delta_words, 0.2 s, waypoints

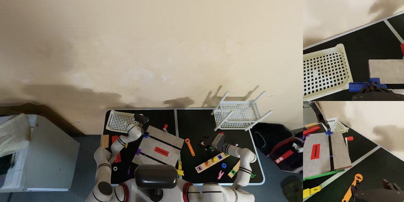R 358 1177 355, -52 71 47, 63 -6 78, 63. L -58 1213 433, 14 94 31, 91 -1 -41, 8. Camera 1329, 0 87 50, 100 0 0

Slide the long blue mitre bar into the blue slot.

R right 0 L right 6 near 2 tipaway 0 close 8
